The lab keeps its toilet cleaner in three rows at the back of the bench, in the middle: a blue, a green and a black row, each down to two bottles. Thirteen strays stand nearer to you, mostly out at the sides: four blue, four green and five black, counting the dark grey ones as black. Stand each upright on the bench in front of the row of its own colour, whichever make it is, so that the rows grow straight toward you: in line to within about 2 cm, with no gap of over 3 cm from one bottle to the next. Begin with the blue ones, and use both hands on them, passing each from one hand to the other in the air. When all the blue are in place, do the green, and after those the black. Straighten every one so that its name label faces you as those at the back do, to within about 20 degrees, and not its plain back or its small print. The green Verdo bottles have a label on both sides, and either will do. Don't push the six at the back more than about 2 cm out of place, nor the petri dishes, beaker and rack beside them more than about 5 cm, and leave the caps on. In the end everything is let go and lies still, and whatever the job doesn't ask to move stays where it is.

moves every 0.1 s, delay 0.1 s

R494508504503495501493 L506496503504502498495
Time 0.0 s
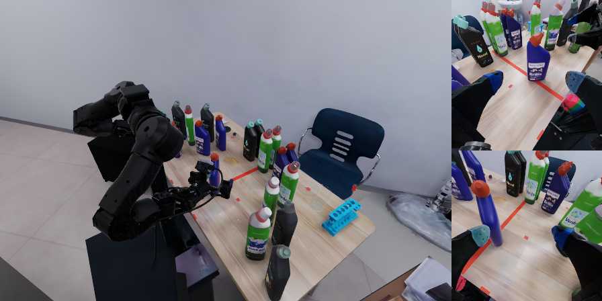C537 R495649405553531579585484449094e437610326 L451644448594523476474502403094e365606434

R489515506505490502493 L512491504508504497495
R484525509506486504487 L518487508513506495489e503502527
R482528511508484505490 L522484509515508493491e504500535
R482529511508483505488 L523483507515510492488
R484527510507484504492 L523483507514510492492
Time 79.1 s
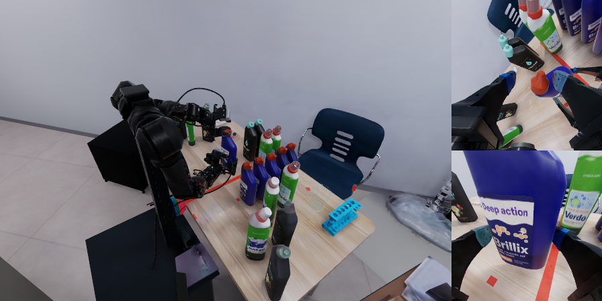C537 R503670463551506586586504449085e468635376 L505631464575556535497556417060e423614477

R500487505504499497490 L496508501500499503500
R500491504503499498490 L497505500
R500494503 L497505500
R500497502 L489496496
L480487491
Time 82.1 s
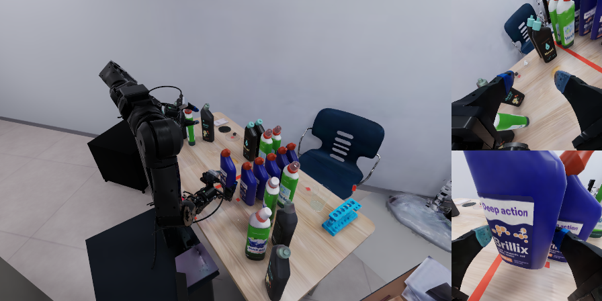C537 R506669421569500572572502431085e462632347 L467630488591534525508545411061e383574477

R518510468499507501490
R516514472498506501490
R514517477498506501490
R511515483498505501490
R507514491499503501490
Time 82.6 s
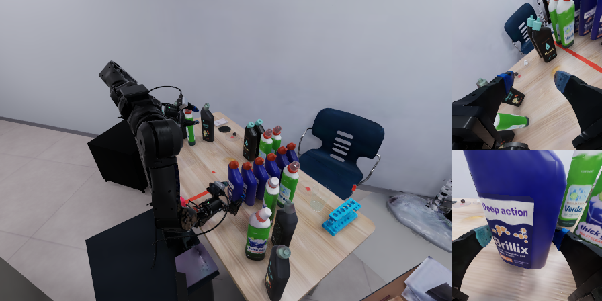C537 R512675411575501566566500425085e462632346 L467630488591534525508545411061e383574477

R503513496
R502514497
R501512497
R501510498
R501509498
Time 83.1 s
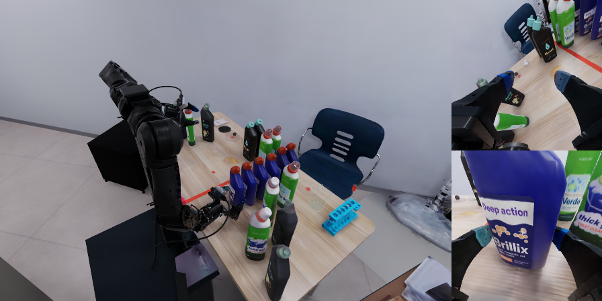C537 R513679411575501566566501425085e462633350 L467630488591534525508545411061e383574477

R501509498
R501510498
R500507498
R500506498
R500506497
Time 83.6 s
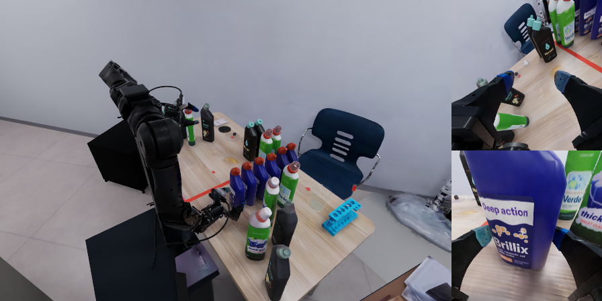C537 R513681411575499566566501425085e462634353 L467630488591534525508545411061e383574477

R500506497
R500506497
R500506497
R499505497
R499505497
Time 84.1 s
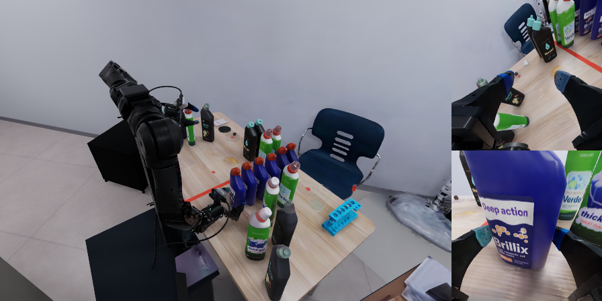C537 R513681411575499566566501425085e463634353 L467630488591534525508545411061e383574477

R499504498
R499503499
R499503498
R499503499
R500502499
R500502499
R500502499
R499502499
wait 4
R500502499500500500514
R500501499500500500510
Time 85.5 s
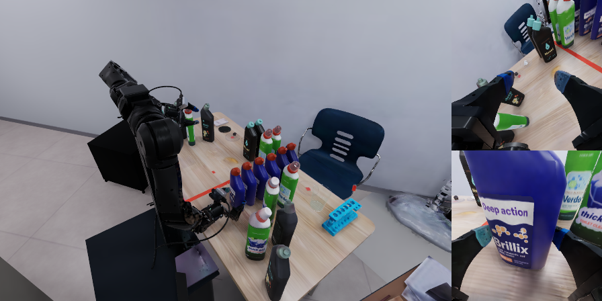C537 R513681411575499566566501425085e463634353 L467630488591534525508545411061e383574477

R500502499499501500509
R500495502
R501495502
R501496502
R501497502
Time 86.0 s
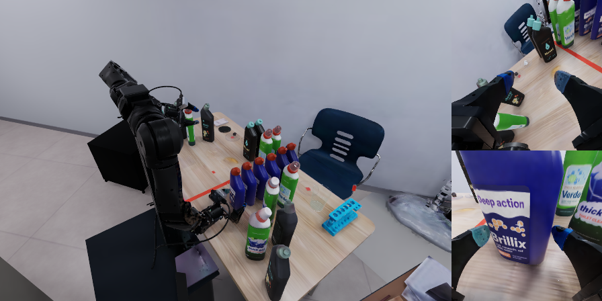C537 R513683410576502565565501424093e462634352 L467630488591534525508545411061e383573477

R489498492 L490502511500500499500
R478498482 L480504522500500497500
R482502484 L482506521
R488501486 L483505520500500500500
R489496487501500501500 L480503522499501498500
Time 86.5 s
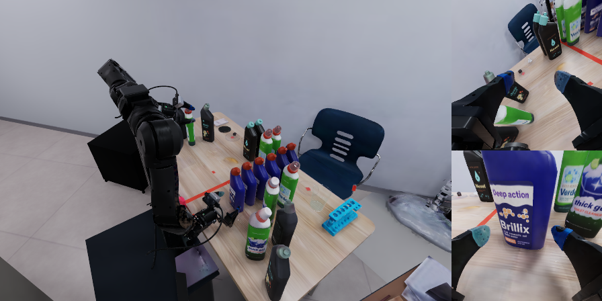C537 R507682406575500566566502425093e459633348 L462630493593529523508544411061e383571477

R485497482 L472507532500499499500
R491499487 L482505520
R499491489500503504500 L483505521
R504482487501504507500 L480504523499500498500
R504476484502504508500 L474506531500499498500e506505505
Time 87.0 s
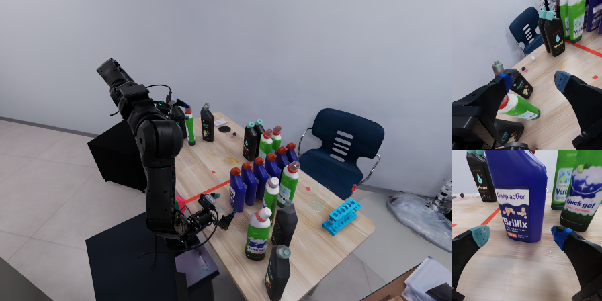C537 R503678400577504564564506423093e457629341 L451632505593527523509544411061e383571477

R502484490502502505500 L483506519e506503505
R501483490502502506500 L485504518
R503481487502504508500 L485503517499501498500
R503479486502504507500 L483503521
R502482490502503506500 L486504517499500499500
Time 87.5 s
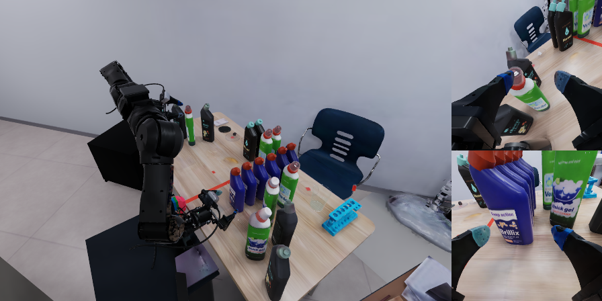C537 R504669394579512560558516420093e457621331 L443634515594525523510543410061e384574478

R502487492501502505500 L489504512
R501493496 L492504510
R501498498 L495503509
L496502508
L497501507500500499500
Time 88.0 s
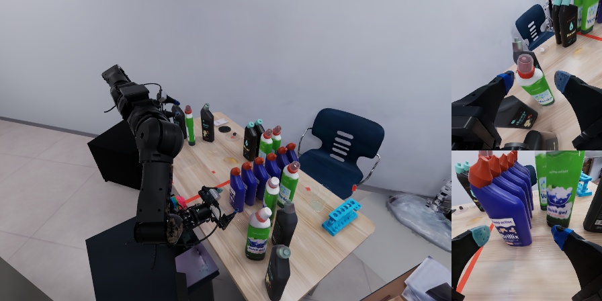C537 R505666392580514559556519419093e458617327 L438636520594526522510542410061e384578479

L498500508
L498501508
L498500508500500498500
L500499505
L502499502
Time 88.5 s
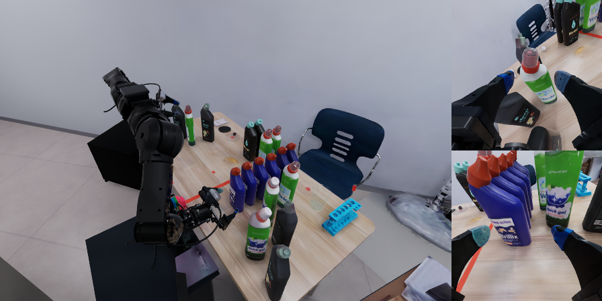C537 R505666392580515559556519419093e458617327 L437637522594525522511541409061e384580479

L502498501
L502498501
L502498501
L502498501
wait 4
L512502503
L524505507
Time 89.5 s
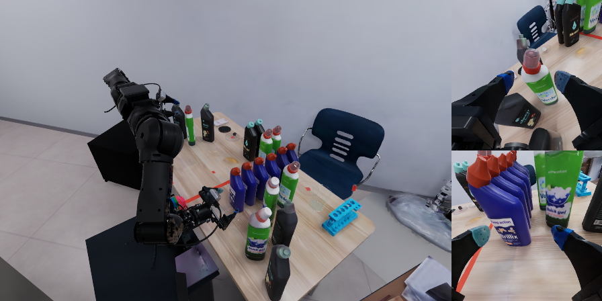C537 R505666392580515559556519419093e458617327 L438636523595524522510541410061e384582479

L531505508
L527505507
L523504506
L513503504
L505500502500500500460
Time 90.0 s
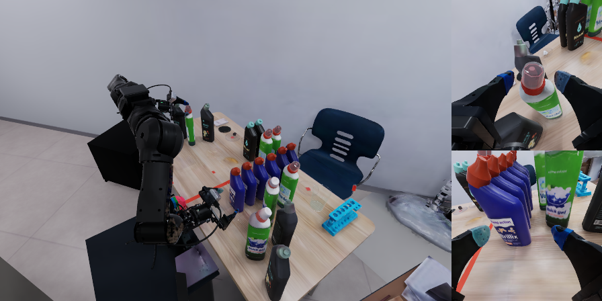C537 R505666392580515559556519419093e458617327 L451639526595523521511541409054e386589480

L500500501500500501460
L499500501500500501460
L499501500500500501469
L499502500500500501469
L500502500500500500469
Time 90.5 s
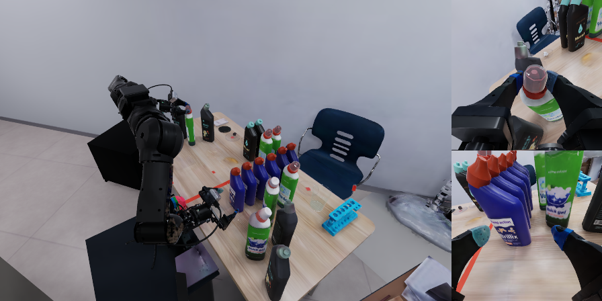C537 R505666392580515559556519419093e458617327 L451639526595523522511541409031e386588480

L499486500
L499471500
L500474500
L504477504502499494490
L505484504502499494490
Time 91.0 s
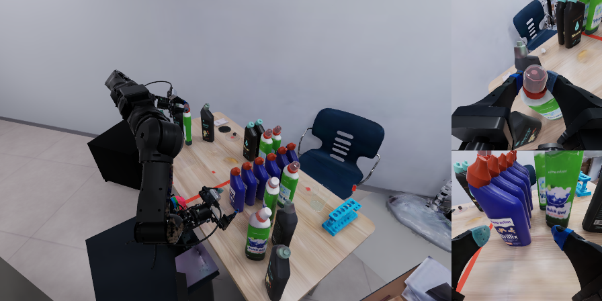C537 R505666392580515559556519419093e458617327 L449636525593529520508539408031e384583479

L504485504502499495490
L504485505502499495490
L504485505502499494490
L503487504502500495490
L502492503502500497490
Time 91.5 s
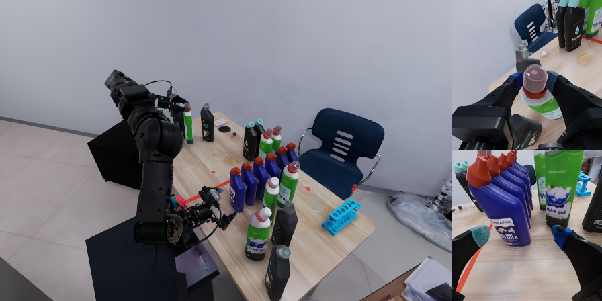C537 R505666392580515559556519419093e458617327 L451633525595525520509540409031e384583479

L501496502
L500498501
hold
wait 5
L505494497
L509487493500499500490
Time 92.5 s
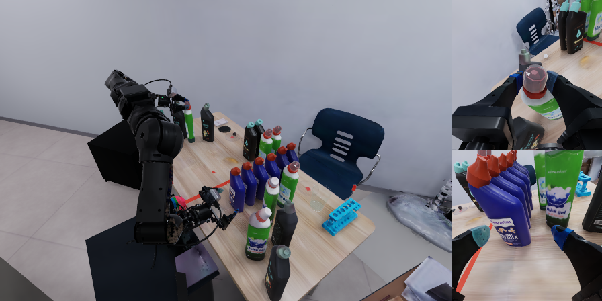C537 R505666392580515559556519419093e458617327 L451632526594525521510541409031e384582479

L520489485
L528496477499498499490
L530503473
L529503472498500500490
L530501475500499500490
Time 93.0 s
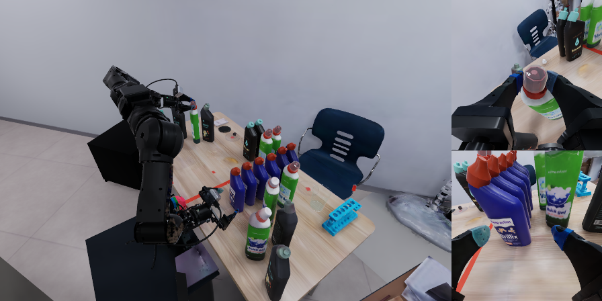C537 R505666392580515559556519419093e458617327 L462629517594525525514541410031e384580479

L532500474500498500490
L522500480
L522501479
L525503478500500500490
L531501473500499499490
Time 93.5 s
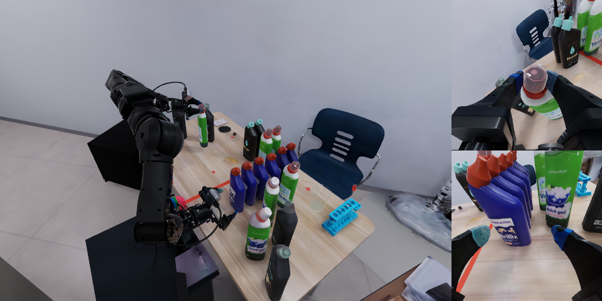C537 R505666392580515559556519419093e458617327 L475630509592525531519541411031e385586479

L523498477
L522499478
L526500479502499501490
L532499474
L524496475500502498490
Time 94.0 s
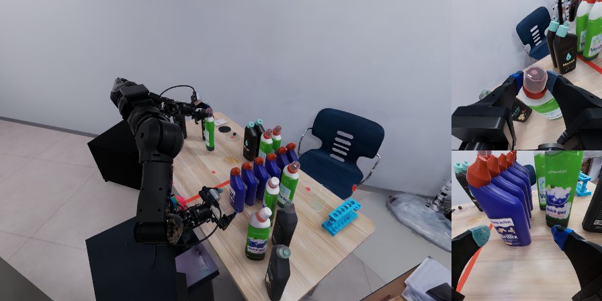C537 R505666392580515559556519419093e458617327 L485631501591526533521541411031e389594480

L522496477
L525499480502499500490
L532499472502499499490e523535495
L523497475e516526495
L521497478
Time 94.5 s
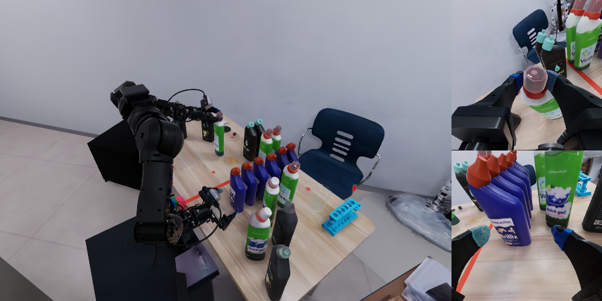C537 R505666392580515559556519419093e458617327 L497631490591525533522539411031e398606480

L524499479502499500490
L532498472
L523495476501502498490
L521495480502500498490e521519489
L525497480503498499490e527523485
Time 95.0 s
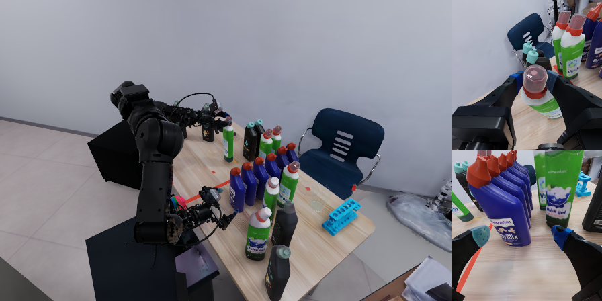C537 R505666392580515559556519419093e458617327 L507632484589527537524540412031e409615477

L532497471502499498490
L522496477
L520495480503500498490
L525495480503499499490
L532494470502500498490e534517473
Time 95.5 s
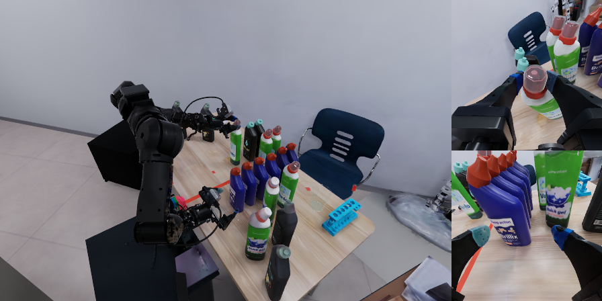C537 R505666392580515559556519419093e458617327 L518633476587527541528540413031e421621471

L522492475502502497490e521515476
L520495479502500498490
L524499479503498500490
L530496472
L530492469503501497490e528505470
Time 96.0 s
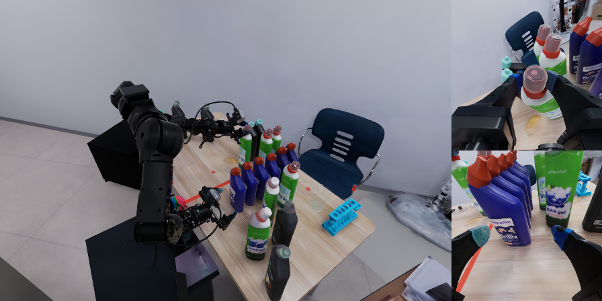C537 R505666392580515559556519419093e458617327 L530634466586528542529539413031e433626461

L524495476503500497490e522505470
L518499481
L510506486
L505505491503501499490
L503503492504501498490
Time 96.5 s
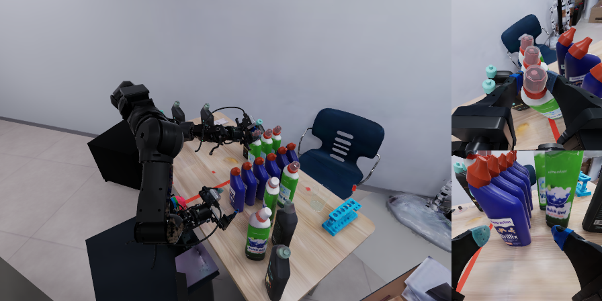C537 R505666392580515559556519419093e458617327 L537637461586527544532539414031e440627453

L502503490503502498490
L503500489503502498490
L502502490502502499490
L502505490502502500490
L501508490
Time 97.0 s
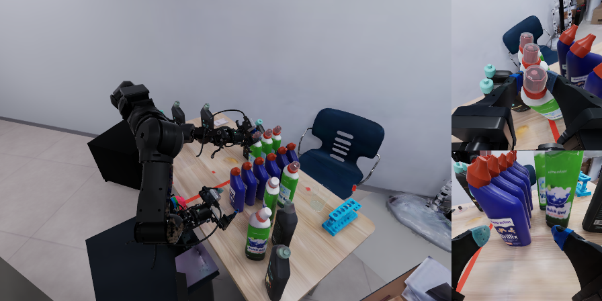C537 R505666392580515559556519419093e458617327 L538639461586524544533540415031e441627451

L500508490
L499507491
L498507490
L498507490e497504493
L498507491500502502490
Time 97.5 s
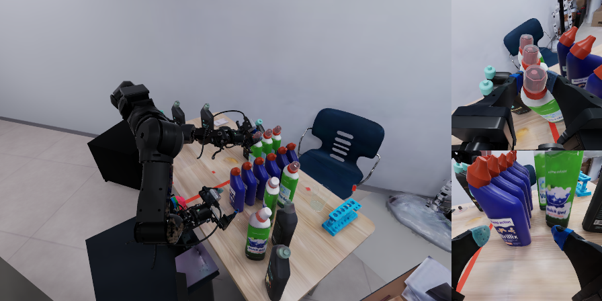C537 R505666392580515559556519419093e458617327 L538639461587522545534540415031e441627451

L499507491500502502490
L499506493
L499506494
L499504495
L499504497
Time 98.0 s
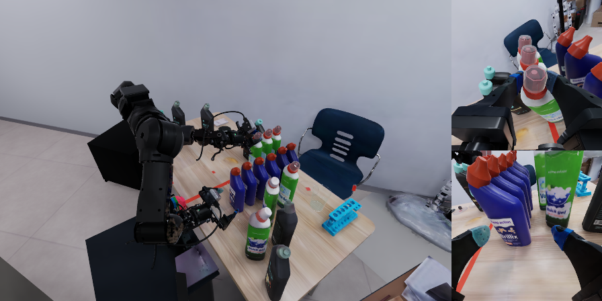C537 R505666392580515559556519419093e458617327 L538639460587521544533541415031e440628449

L499504498
L499504498
L499504499
L500503499
L500503499
L500502499
L500502499
L500502499
L499502500
hold
L499502500
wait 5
L500502500500500501521
L500501500500500501521
L500501501501500501518
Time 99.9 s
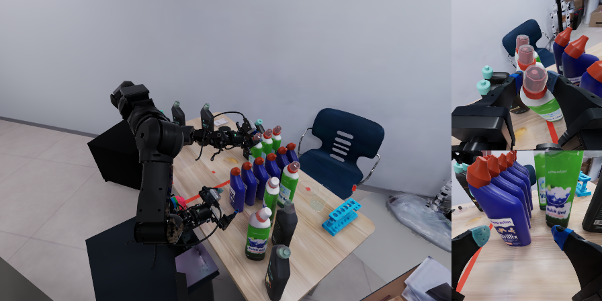C537 R505666392580515559556519419093e458617327 L537642458587526543531539413048e440628449

L502491503504500497500
L503490503503500497500
L502491502502500497500
L502493502
R501487508499498501500 L490491496
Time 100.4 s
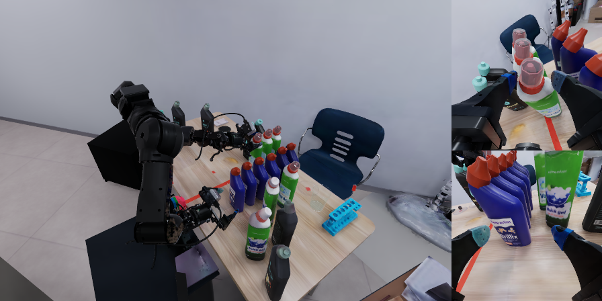C537 R505666392580515559556519419093e459617326 L538641458587525543531540414051e439629449

R502475517498497503500 L478490490
R502477514 L481494490
R502476515500498503495 L483498493
R502475516498498504495 L481496498499500500500
R504464522500497503500 L478496497498500500500e479509496
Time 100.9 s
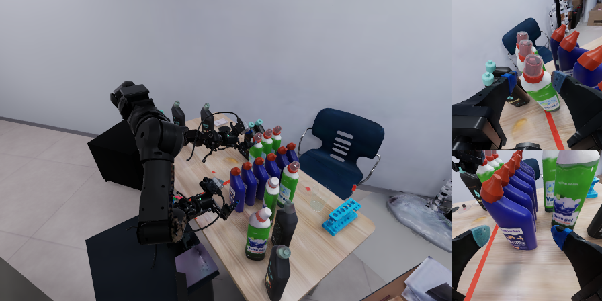C537 R506656398576522561558518421089e462613324 L529638455587524543531541414051e433631451

R503475515500498502500 L486497498e485508492
R511475514500498502494e501498499 L482499508495500501500
R517476516499499505494e503499500 L475498516493501501500
R522467518501500505500 L468497523492501501500
R514477512 L479499514495501501500
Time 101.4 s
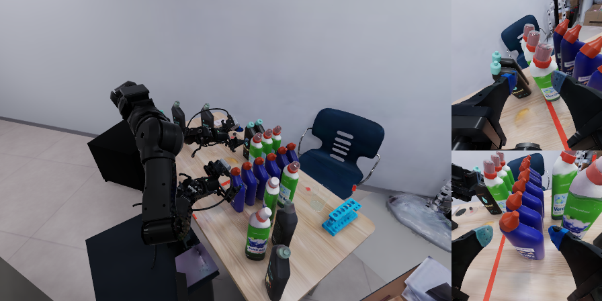C537 R511646406572531562558522422083e466611323 L518637460588528539529534410051e422633453

R520480509501500502494 L480497514495501500500e478502501
R528486508500501506494e507507507 L475498516492502501500e472500502
R537478510501502503500e509511510 L468497525491500501500
R525483507 L479496516495500500500
R525484506501500503493 L480496515496501499500
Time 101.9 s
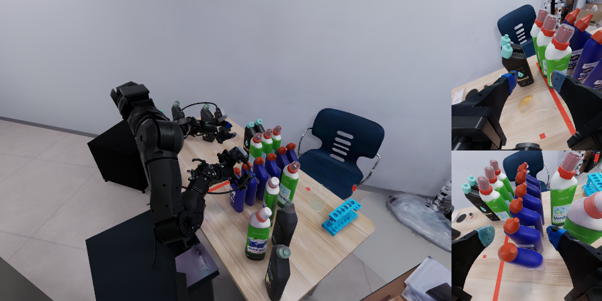C537 R523638410571535561556525421078e472613326 L507636469587534536528525407051e409631457

R529485506500499507493 L475497516493502500500
R538477505500499504500e520504512 L468497525493500501500
R527483503e510506509 L480496515496501500500
R525482502500498502493 L480497514495501500500
R526480504498494505493 L475497516493502500500
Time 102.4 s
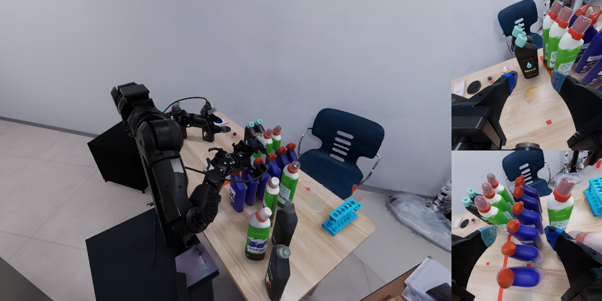C537 R533633413562546564556531423069e479614330 L496635475588538527524513404051e397626461

R535472503498493504500 L468496524493500501500
R526478501500496502500e515502512 L479497515496500501500
R524484496500496502494e509505511 L479497515496501501500
R523489495500493505494 L475497516493503500500
R529486492500494504500 L471497524494500501500
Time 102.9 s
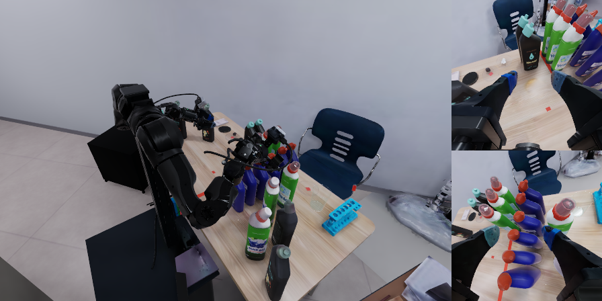C537 R544625413550552570563534430061e486613334 L484633484589541521522502402051e386619463

R528496483501496503500 L482500514496500501500
R523507479501497503500e500508508 L493500505
R518515477500498505500e497514510
R513510485502499504500 Le501503497
R511509489502500502500 Le501503497
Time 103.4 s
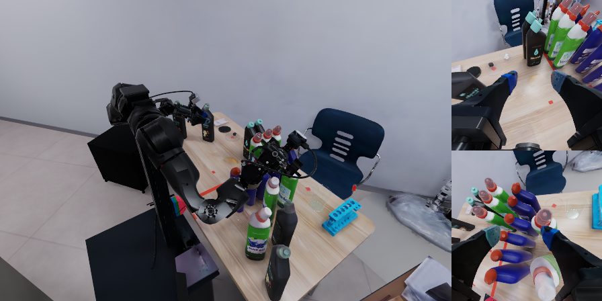C537 R554627405542554573566537435061e489614337 L479633487589542519522499402051e381615463

R508509492502499502500
R507509493e499511511
R507507494e499513513
R506504497502500501500
R506503496
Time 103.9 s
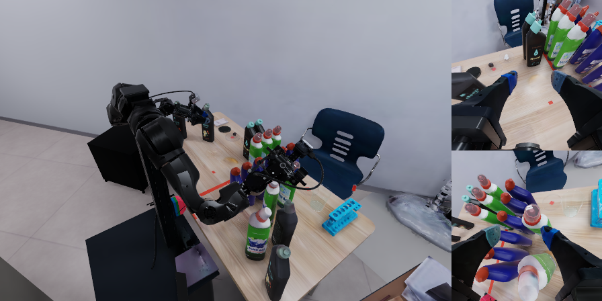C537 R557631402539554575566540436061e489617340 L479633487589542519522499402051e381615462

R505504496501500501500
R505505496e501506509
R504504497501499501500e500508511
R503501500
R502499500
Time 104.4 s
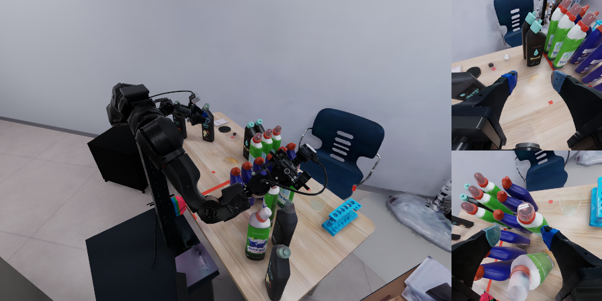C537 R558633400538554575566541438061e489619343 L479633487589542519522499402051e381615462

hold
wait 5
R506507507
R511515514501501500500
R512519521
R510518522
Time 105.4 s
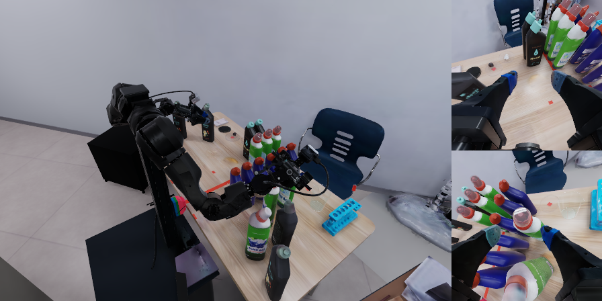C537 R562637404539553575566542437061e491619347 L479633487589542519522499402051e381615462

R509513520
R505508513
R502503506500499501460
R500501502500499500460
R500500501500500500460
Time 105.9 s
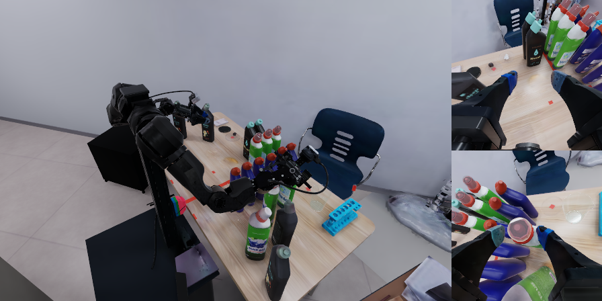C537 R565640410538552576566542438032e493620353 L479633487589542519522499402051e381615462

R499502500499500500469
R499502500499500500469
R499502500499500500469
R499486500
R499471500
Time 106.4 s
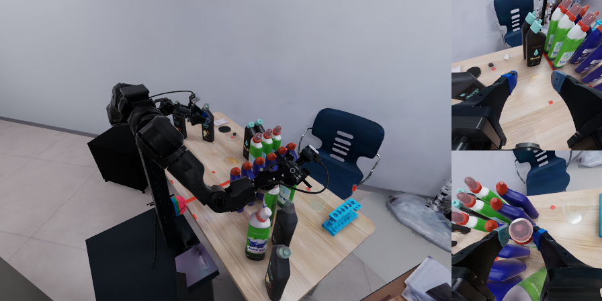C537 R564640410538554575565542437032e494620353 L479633487589542519522499402051e381615462

R500474501
R505477503504500496490
R506480505506500496490
R505481505506500496490
R504483504505500496490
